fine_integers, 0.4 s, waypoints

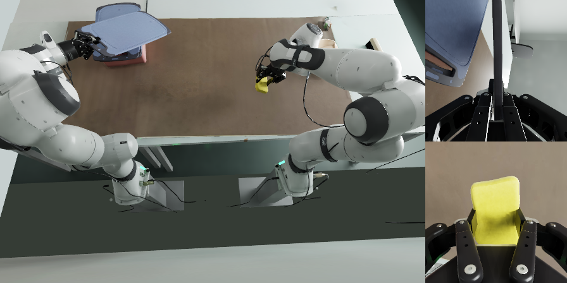R 375 -260 104, 3 35 -94, -13 -93 -35, 51. L 519 492 252, 68 -67 -29, 20 -20 96, 8. Camera -289 23 1041, 36 -2 -93, -4 -100 1
37487,-26023,10366,-27761,1941,-60,5119,51872,49212,25176,17525,7298,5499,843

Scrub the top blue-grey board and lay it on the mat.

37475,-25514,10241,-27535,2250,-350,1150,48401,41980,35283,21745,5277,2588,0
